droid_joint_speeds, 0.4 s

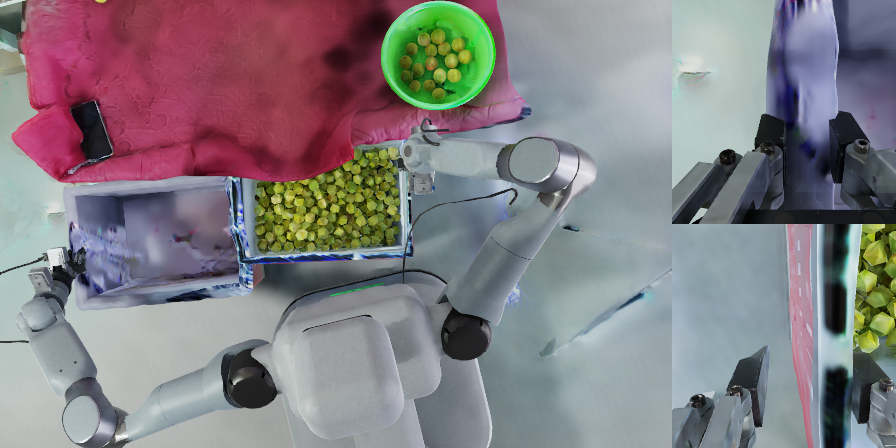R joints -130 -51 54 111 -12 12 -33, 344 -232 256, -3 4 -100, 20 98 4, 43. L joints 127 -8 -62 -62 -64 14 37, 352 735 274, 53 -3 -85, -11 -99 -4, 20. Camera 278 -92 1842, -2 6 -100, -24 -97 -6

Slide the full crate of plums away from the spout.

[0.04, 0.07, -0.06, 0.04, -0.09, 0.02, 0.03, 0.60, 0.03, -0.09, -0.11, -0.12, 0.12, 0.04, 0.00, 0.84]
